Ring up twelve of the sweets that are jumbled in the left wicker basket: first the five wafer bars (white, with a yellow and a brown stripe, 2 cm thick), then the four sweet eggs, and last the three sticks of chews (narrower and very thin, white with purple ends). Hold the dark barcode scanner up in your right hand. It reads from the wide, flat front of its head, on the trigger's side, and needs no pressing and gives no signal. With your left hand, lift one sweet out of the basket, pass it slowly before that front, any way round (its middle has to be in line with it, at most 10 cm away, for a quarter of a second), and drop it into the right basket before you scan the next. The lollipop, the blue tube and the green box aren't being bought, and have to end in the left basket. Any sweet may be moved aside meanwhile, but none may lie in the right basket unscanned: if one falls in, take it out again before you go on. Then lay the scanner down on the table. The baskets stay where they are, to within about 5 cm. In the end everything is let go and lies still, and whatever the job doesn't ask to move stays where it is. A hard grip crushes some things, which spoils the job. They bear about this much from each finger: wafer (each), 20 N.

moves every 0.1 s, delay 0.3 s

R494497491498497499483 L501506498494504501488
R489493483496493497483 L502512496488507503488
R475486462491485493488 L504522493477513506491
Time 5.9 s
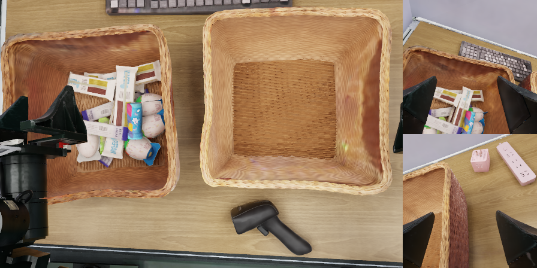C584 R569660267498521598593535494082 L426640271490512599595473513082

R461477446488477489500 L505524491470517508500
R449473431485471485500 L507524489466519510500
R446480422481468481500 L509529485463521512500
R447501417477468477500 L509535481462520513500
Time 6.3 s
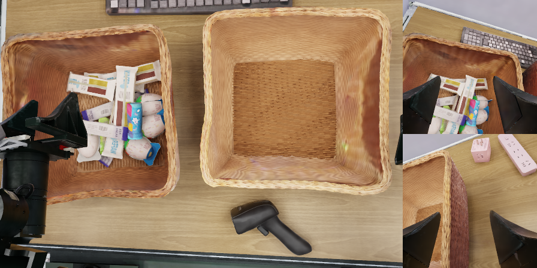C584 R562656257488529595595532503066 L426648270498534594598480510071

R452517416475470473500 L507535479462518513500
R458536423477472470500 L504527480470514512500
R465548433480475469500 L502517483477511510500
R471559450485479471500 L501506487487508506500
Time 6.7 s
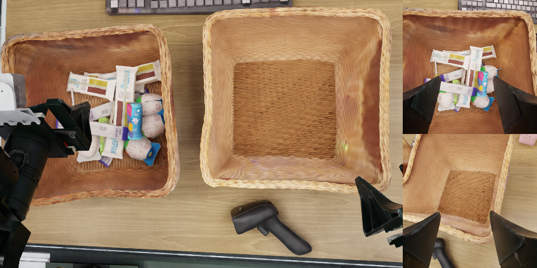C584 R537650232456547577590521539066 L429658267506565575600494497071

R471562462488481474500 L501497492494505503500
R473556475493484480500 L501492497499503501500
R474552481495486483500 L502489500
R478534489499490491500 L502488502
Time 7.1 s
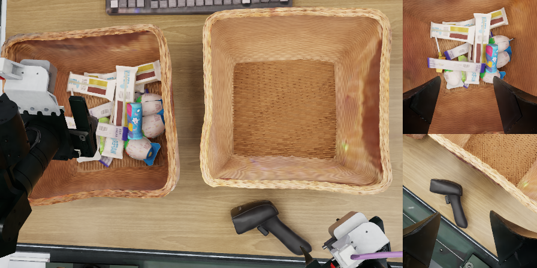C584 R524665215451570552578509562066 L428663263505577563600499492071

R479519496501492497500 L502487503503502500500
R486507502503496500500 L502489503503502500500
R490501504503498501500 L502494502
R494499503503498501500 L501498500
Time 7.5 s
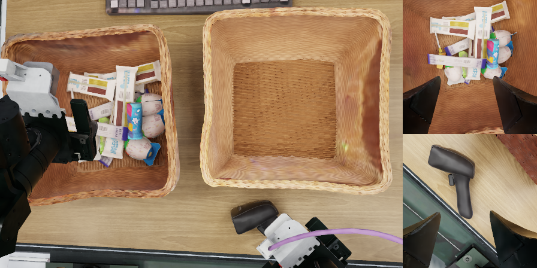C584 R517681209459583538570502571066 L428662263506577563600500491071

R496498502503498501500
R497499502503498501500
R497499502503498500500
R498499502503498500500
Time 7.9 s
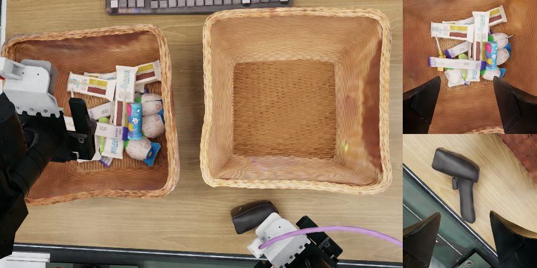C584 R516682209458582539570502572066 L429661263507577564599500490071

R500499502
R501500503
R501500502
hold
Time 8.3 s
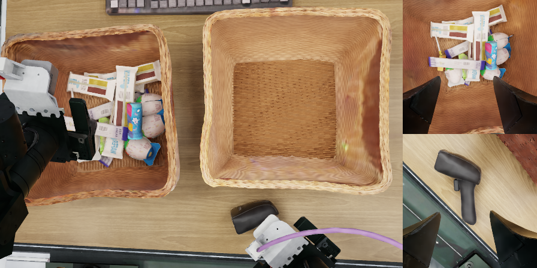C584 R515681209457581539568501573066 L429661263507577564599500490071

hold
hold
hold
hold
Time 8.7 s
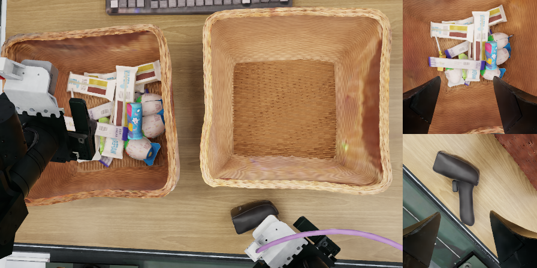C584 R515682210457581540568500573066 L429661263507577564599500490071

R502508498497500497500
R504516497495500495500
R507533494490500489500
R510548492486499485500
R508556491486499487500
R506556492488499490500
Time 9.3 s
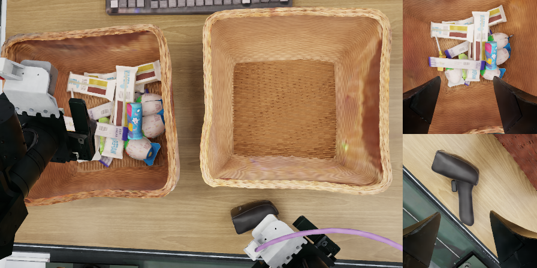C584 R516686209462585537568498573066 L429661263507577564599500490071

R501545494492499497500
R495535497495499501500
R493524500497500504500
R492519500498500504500
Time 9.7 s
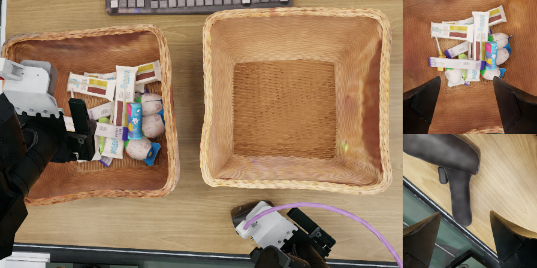C584 R520704207474593528567496574066 L429661263507577564599500490071

R493516500498500503500
R495515499498500502500
R497511499497500502500
R498507498497500501500
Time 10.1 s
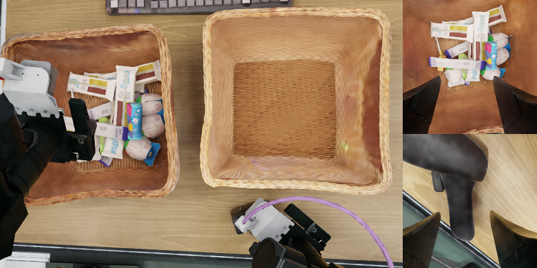C584 R519709207473592528567497574066 L429661263507577564599500490071

R498503498497500501500
R499503498497500501500
R500503497497500500500
R501503497497500500500
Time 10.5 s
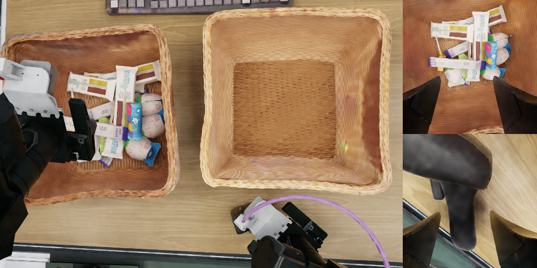C584 R518711208471591529567498574066 L429661263507577564599500490071

R502503497497500499500
R502502498
R502502498
R502501498
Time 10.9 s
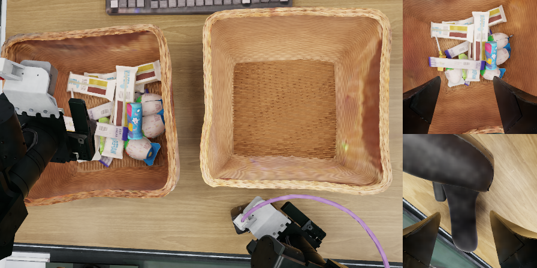C584 R518711207471592527567499574066 L429661263507577564599500490071

R502500499
hold
hold
hold
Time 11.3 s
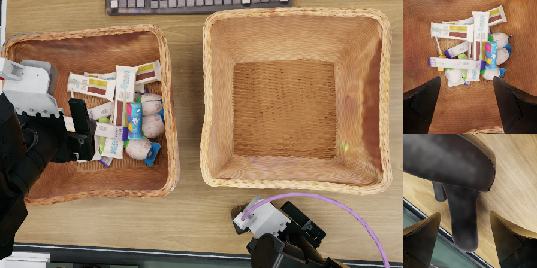C584 R518712207471592526567500574066 L429661263507577564599500490071

hold
hold
hold
hold
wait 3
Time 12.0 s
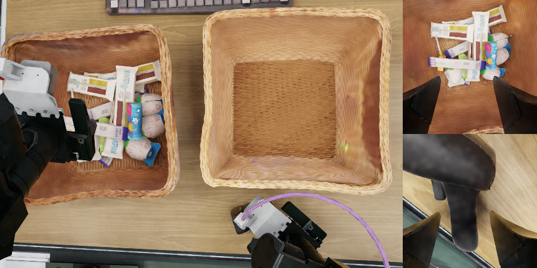C584 R519712207471592526567500574066 L429661263507577564599500490071

R499499501500500501460
R499499501500500501460
R499499501500500501460
R499499500500500501461
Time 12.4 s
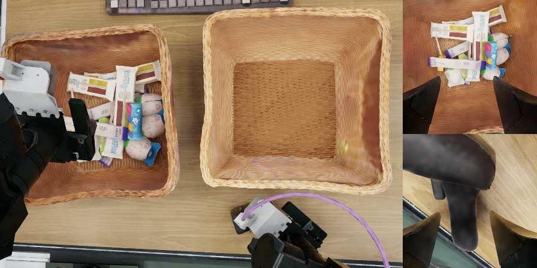C584 R519712207472592526567500574047 L429661263507577564599500490071

R499500500500500500461
R499500501500500500461
R499499501
R499499500
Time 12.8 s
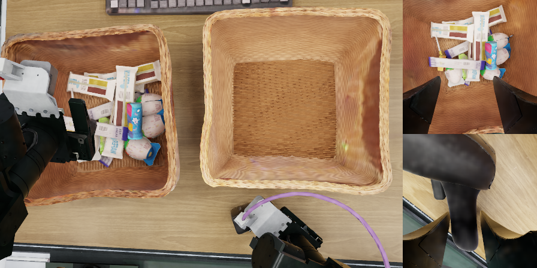C584 R519712207471592526567500574040 L429661263507577564599500490071

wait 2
R499492500 L499503503499506501487
R499485500 L499506505498512501487
R499471500 L498512510497524502490
R497458501501501502490 L495517514496533503500
R497435504503506505490 L495520517497539504500
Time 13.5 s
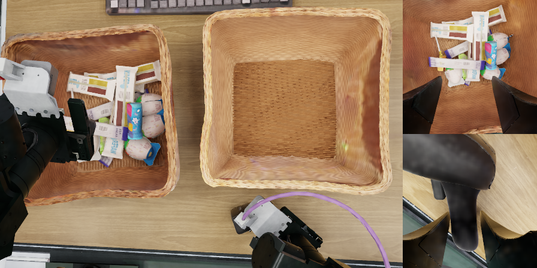C584 R519712207472593525567500574040 L429661263509577564599500486059

R501420505505511507490 L498520517497544504500
R513411506505520507490 L501519514498547503500
R525411507505527506490 L501518513498548503500
R537418512504535503490 L501520510498548503500
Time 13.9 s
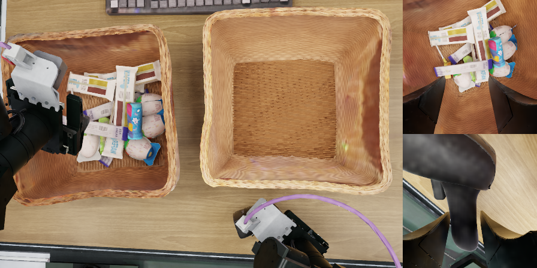C584 R519694207470591528570501572040 L426667269525580554589502455058

R545425518503540501490 L501522507497548503500
R550442534500547497490 L501522505497548503500
R552456547497551495490 L500522503497547502500
R546475550495547494490 L500522501497547502500
